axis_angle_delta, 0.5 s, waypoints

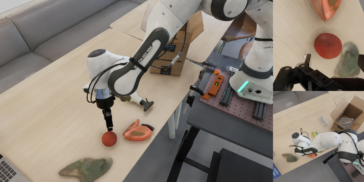R 481 528 127, -18 20 -96, -70 66 27, 84. Camera 161 834 848, 33 -57 -75, -86 -51 1

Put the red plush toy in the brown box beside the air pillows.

position: -1.3 2.2 -9.3; rotation: 0.01 0.71 -0.70 0.2; gripper: 8.4
